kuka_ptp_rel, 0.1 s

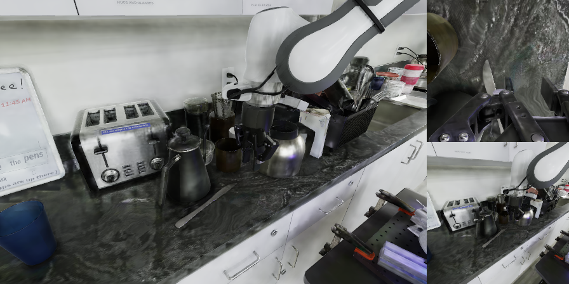R joints 21 0 17 -137 5 139 -58, 391 316 258, 0 5 -100, -100 -1 0, 38. Camera 54 634 583, 75 -44 -50, -52 -85 -3

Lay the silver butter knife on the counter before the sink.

PTP_REL {A1 0.37, A2 2.06, A3 -0.19, A4 1.54, A5 -0.84, A6 0.19, A7 -0.82}
GRIP(38.3)
